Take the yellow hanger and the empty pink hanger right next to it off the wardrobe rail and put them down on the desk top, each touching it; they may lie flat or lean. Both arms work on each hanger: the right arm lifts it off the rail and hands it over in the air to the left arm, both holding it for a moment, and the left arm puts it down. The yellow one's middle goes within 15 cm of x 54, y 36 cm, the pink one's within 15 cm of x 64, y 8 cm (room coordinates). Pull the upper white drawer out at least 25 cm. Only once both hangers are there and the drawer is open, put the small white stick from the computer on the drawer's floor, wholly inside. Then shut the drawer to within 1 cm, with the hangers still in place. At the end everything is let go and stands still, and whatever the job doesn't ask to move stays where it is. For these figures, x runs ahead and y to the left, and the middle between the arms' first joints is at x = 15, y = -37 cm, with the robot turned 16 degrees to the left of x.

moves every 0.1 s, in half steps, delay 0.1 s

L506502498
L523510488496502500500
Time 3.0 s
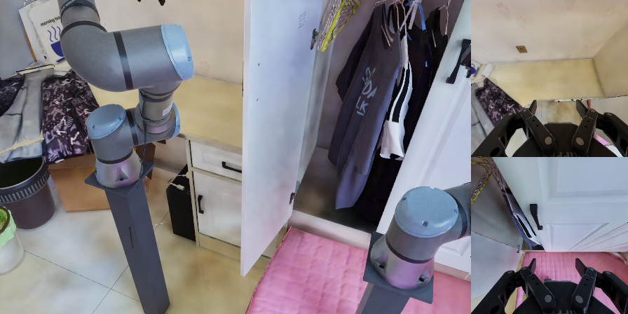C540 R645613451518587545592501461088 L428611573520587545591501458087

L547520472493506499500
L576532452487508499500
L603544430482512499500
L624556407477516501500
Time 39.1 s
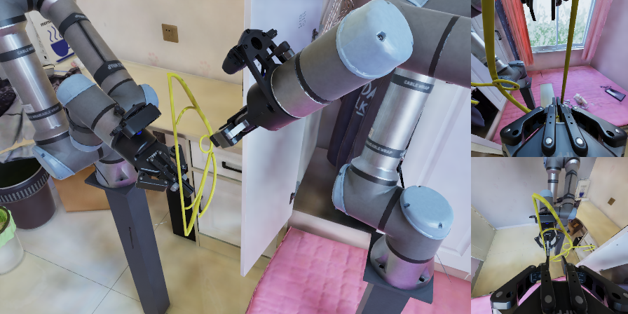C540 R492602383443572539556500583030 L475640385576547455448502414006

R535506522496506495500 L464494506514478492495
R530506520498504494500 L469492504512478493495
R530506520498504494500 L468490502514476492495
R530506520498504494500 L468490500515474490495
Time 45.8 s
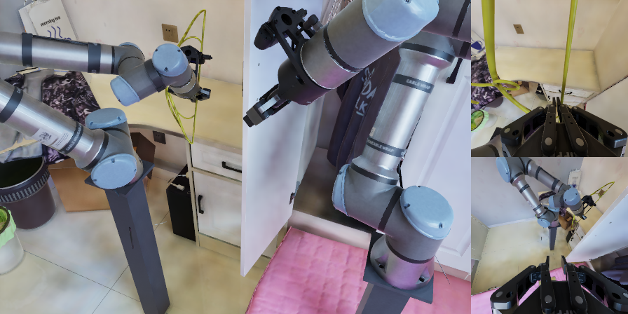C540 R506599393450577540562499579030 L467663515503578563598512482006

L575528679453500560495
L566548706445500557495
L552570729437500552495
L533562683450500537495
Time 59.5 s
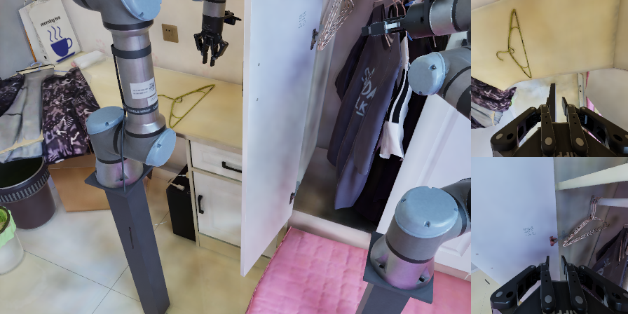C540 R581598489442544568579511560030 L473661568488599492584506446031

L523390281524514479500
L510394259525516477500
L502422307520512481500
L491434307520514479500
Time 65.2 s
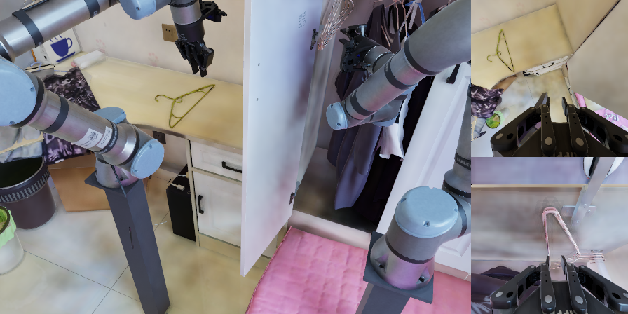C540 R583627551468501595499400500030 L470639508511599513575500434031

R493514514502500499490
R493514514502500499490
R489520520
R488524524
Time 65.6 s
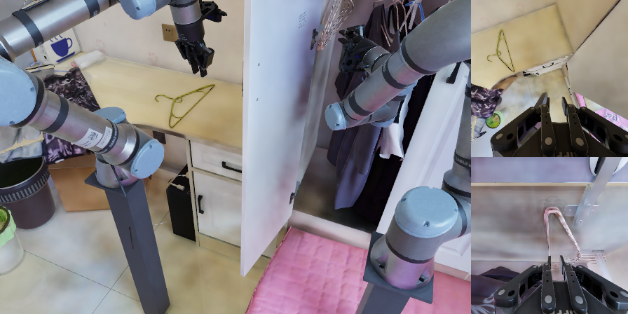C540 R582628552468500595499400500021 L470639508511599513575500434031

R489522520
R488518524
R489514526
R489510526
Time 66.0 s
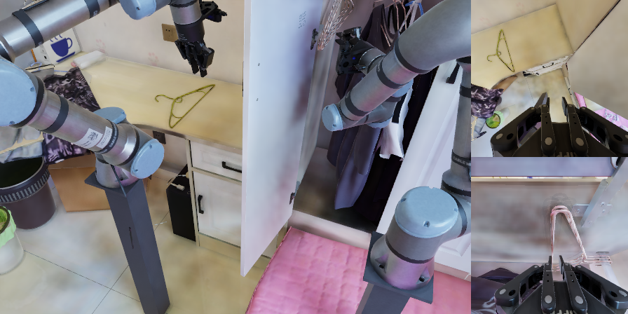C540 R581630555468500595499400500020 L470639508512599513575500434031

R491508525
R492504523
R493504520
R494502517
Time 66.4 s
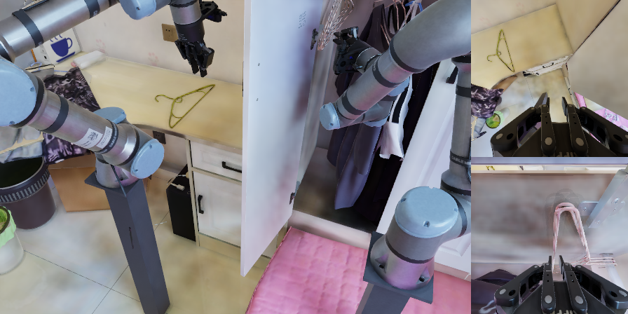C540 R580631558468500595499400499020 L470639508512599513575500434031

R496502512
R499502507
hold
hold
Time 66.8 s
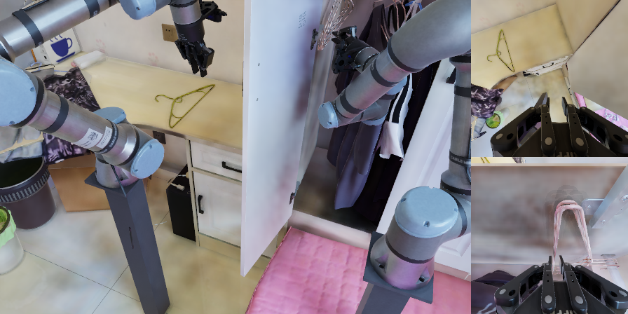C540 R579631560468500595499400499020 L470639508512599513575500434031

R500500500502502499480
R500500500502502499480
R500500500502502499480
hold
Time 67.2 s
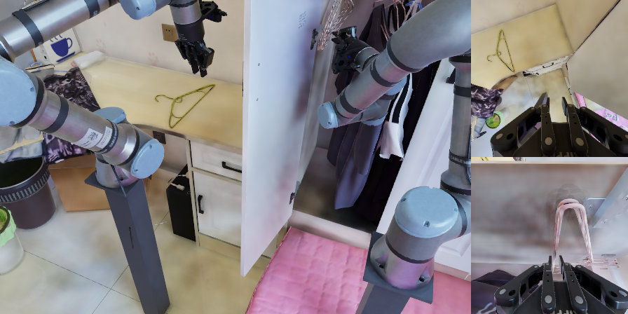C540 R579631560468499595499400499008 L470639508511599513575500434031

R499500498500500500492
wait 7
R510492498
R517486495
R521476494507500497497
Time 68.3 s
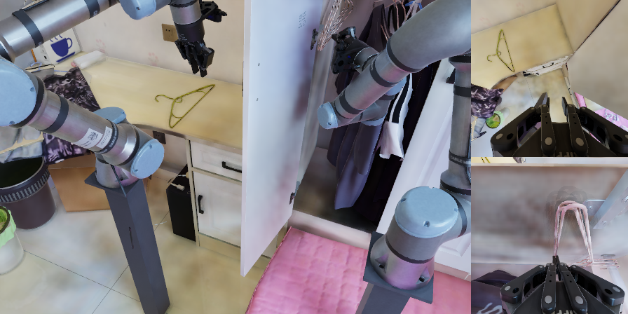C540 R579631560468500595499400499004 L470639508511599513575500434031

R522468491513500495497
R519462492520500492497
R516458491528500489497
R511466495522500491497
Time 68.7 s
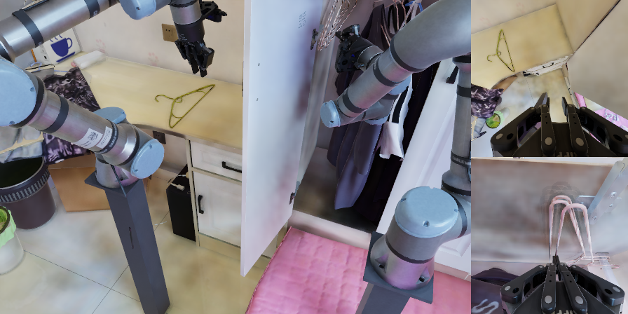C540 R582627558468495595496400493004 L470639508511599513575500434031

R507478497517502493497
R504488498509502496497
R503494501
hold
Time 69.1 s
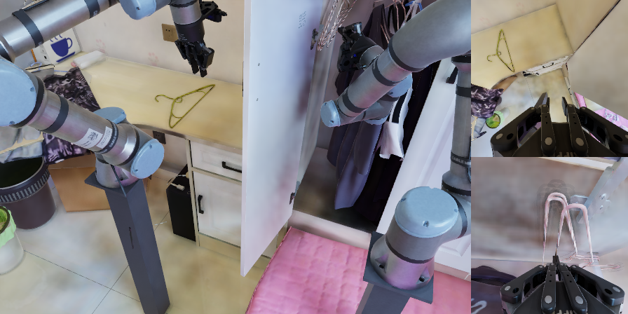C540 R583624558468490594494401487004 L470639508511599513575500434031

hold
hold
hold
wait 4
R496500491 L500500489502502499510
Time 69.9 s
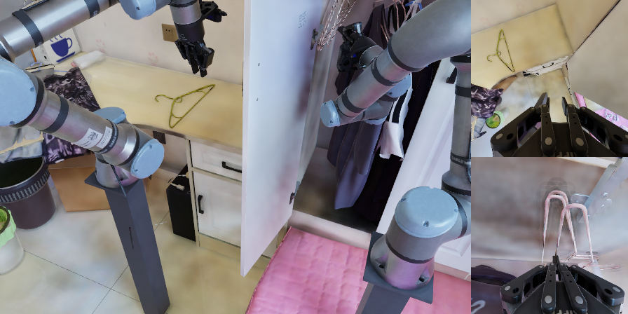C540 R583624558469489594493401486004 L470639508511599513575500434031

R494500481 L499500477503506497510
R491500473 L499500466503508497510
R494498474 L500500468503508497510
R492498471 L500500463502510495500
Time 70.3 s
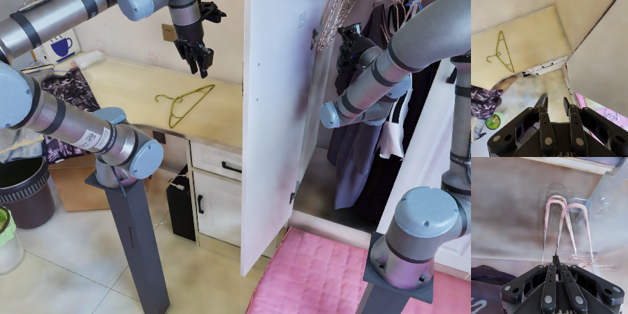C540 R582624556469489594493401487004 L470639505513598514574500433041

R492498469 L499500461502510495500
R491498467 L500500457502512495500
R492498471 L500500463502510495500
R492498471 L499500461502510495500
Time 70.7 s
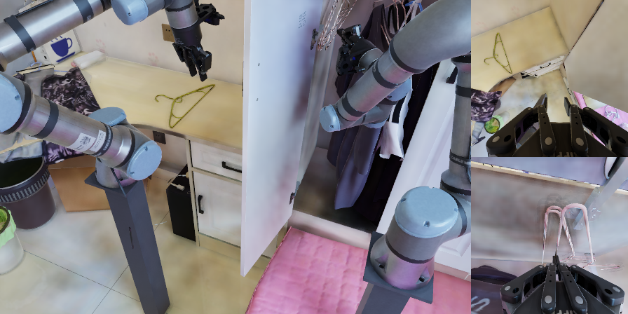C540 R581624553468489594493401487004 L470639501515598514572499430041

R492498469 L501500459504510494500
R491498467 L499500455504512494500
R493498473 L499500461503510497500
R492498471498498501497 L499500461503510497500
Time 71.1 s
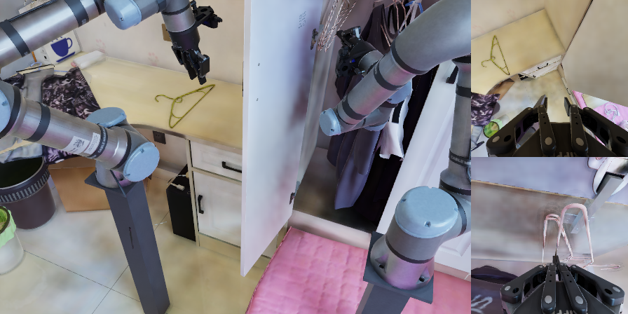C540 R580624550468489594493401487004 L470639496518597514568498427041

R492498469496498502497 L499500460502510495500
R491498467 L498500458504510494500
R493498473494498502497 L498500464502510495500
R492498471494498502497 L499500461502510495500
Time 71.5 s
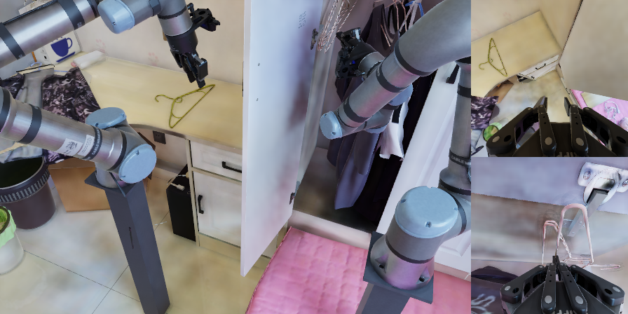C540 R579624546468490594494401487004 L470639492520597515565498424041

R492498469493498505497 L499500460502510495500
R493498466491498506497 L499500455504512494500
R493498473493498505497 L499500461503510497500
R492498471493498503497 L499500461503510497500
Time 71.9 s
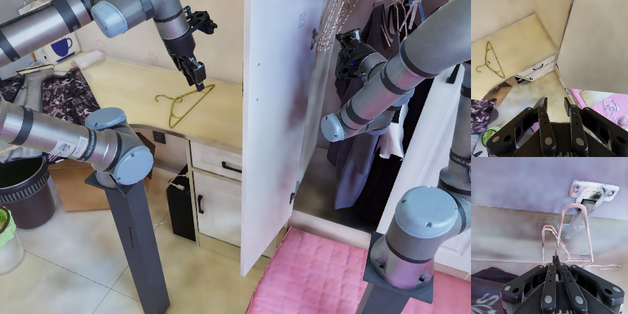C540 R578624543467492594495401490004 L470639487523596515562497421041

R492498471491498504497 L499500460502510495500
R493498466491498504497 L500500457504512494500
R493500473493500503497 L498500464502510495500
R494500470491500504497 L499500461504510494500
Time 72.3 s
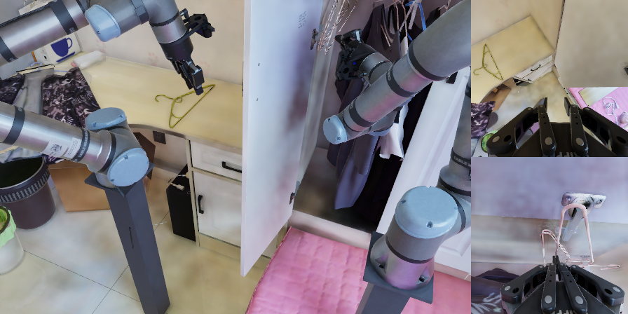C540 R577624539467495594497400494004 L470639481526595515558497418041

R492500469491498504497 L499500460502510495500
R491498467491498504497 L499500455504510494500
R493498473493498503497 L498500464503510497500
R492498471493498503497 L499500461503510497500
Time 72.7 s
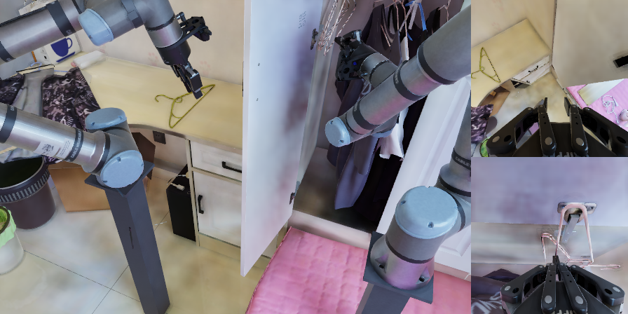C540 R576624536466498594499400498004 L470639477529595515554497416041

R494498468491498504497 L499500460502510495500
R493500466491498504497 L497500456504512494500
R493500473491498504497 L498500464502510495500
R492500471491498504497 L498500462502510495500
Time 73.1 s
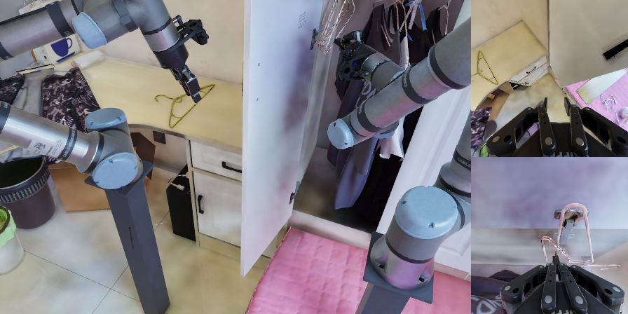C540 R575624532465501594500400501004 L470639472531594515550497414041

R492500471491498504497 L499500460502510495500
R493498466491498504497 L499500455504512494500
R495498472493498505497 L500500463503510497500
R494498470491498506497 L499500461504510494500
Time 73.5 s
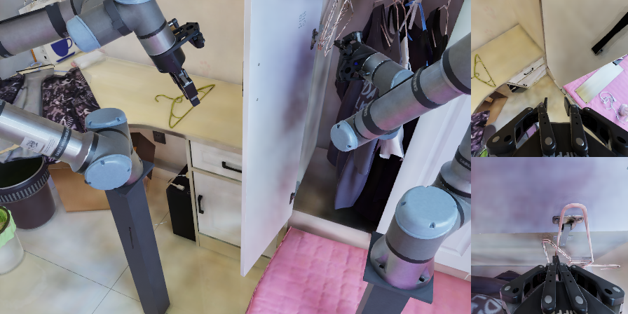C540 R574624529465504593501400504004 L469638468534593515547497412041

R492500469490498506497 L499502460504510494500
R491500467489498505497 L500502457504512494500
R493500473491500504497 L498502464502510495500
R492500471489500505497 L499502461502510495500
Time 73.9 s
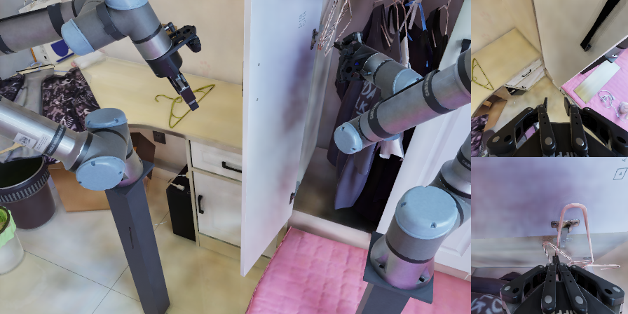C540 R573623525464507593504400509004 L469638462537592515543497410041

R494498470489500505497 L499502460502510495500
R493498466487498505497 L497500456504510494500
R495498472489498505497 L498500462504510494500
R494498470489498505497 L498500462504510494500
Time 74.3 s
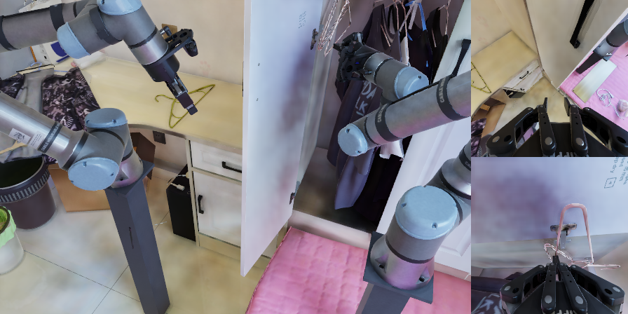C540 R572623522463511592506401514004 L469638458540591514539497408041

R494500470487498505497 L499502460504510494500
R493500466485498506497 L500502457504512494500
R493500473487500505497 L500502463504510494500
R492498471485500506497 L499502461504510494500
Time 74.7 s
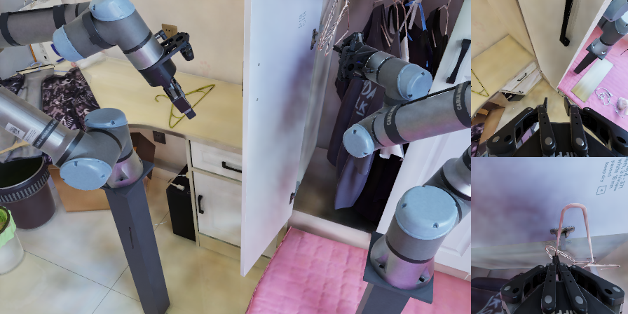C540 R571623518462515591508402519004 L469638453543589514535498406041

R494498470483500507497 L499502460504510494500
R493498466481500508497 L497502456503512492500
R495498472483500507497 L498502462504510494500
R494498470481500508497 L497502460503510492500
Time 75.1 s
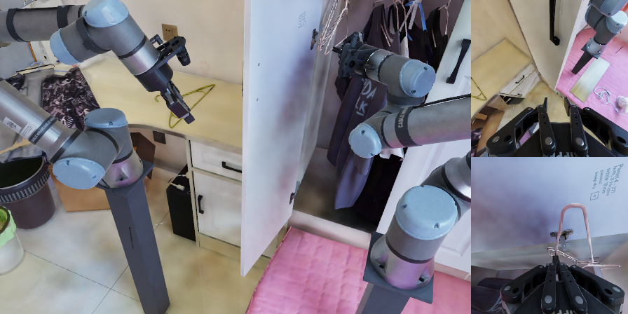C540 R570623515462519590510404525004 L469638449545588514531499405041

R494498470480500508497 L497502460503510492500
R495496467476500510497 L497502456505512491500
R495496472480500510497 L498502462503510492500
R495496472479500511497 L497502460503510492500
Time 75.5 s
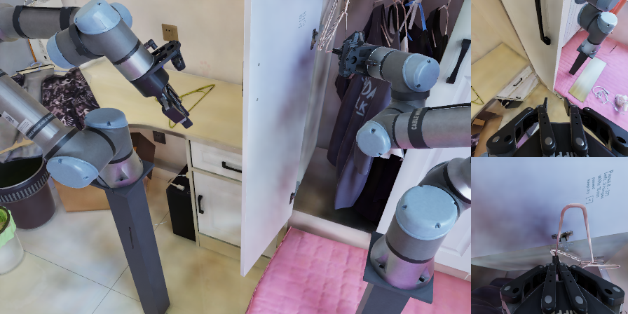C540 R569622511461526588514407534004 L468638443549586513526499403041

R494494470477500512497 L497502460505512491500
R493494466475500512497 L497502456505512491500
R494494470478500509497 L498500462505510491500
R494494470478500509497 L497502460505510491500
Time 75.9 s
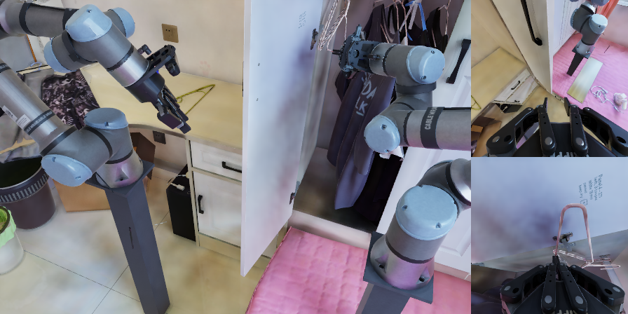C540 R568622508460532586518411541004 L468638439552584512522500403041

R494494468476500510497 L497502460505510491500
R493494466474500511497 L495502457504512490500
R495496472478500509497 L496502463503510492500
R494496470477500512497 L497502460504512490500
